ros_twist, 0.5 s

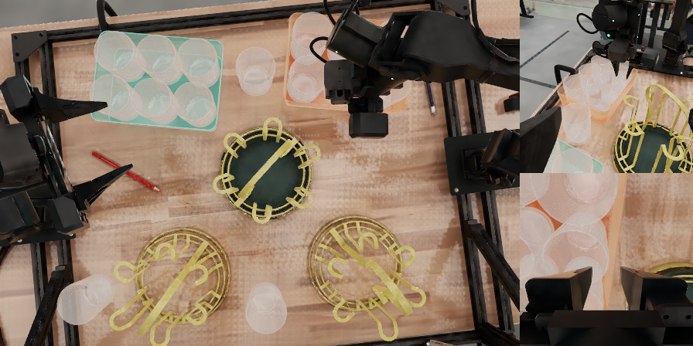R 158 -189 119, 2 12 -99, -99 11 0, 30. L 84 184 343, 27 -91 -32, -96 -29 0, 80. Camera 0 9 799, 4 -1 -100, -11 -99 1

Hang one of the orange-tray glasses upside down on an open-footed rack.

right_twist: {linear: {x: 0.001, y: -0.004, z: -0.028}, angular: {x: 0.00, y: 0.00, z: 0.00}}
right_gripper: {position: 0.030}
left_twist: {linear: {x: 0.000, y: 0.000, z: 0.000}, angular: {x: 0.00, y: 0.00, z: 0.00}}
left_gripper: {position: 0.080}
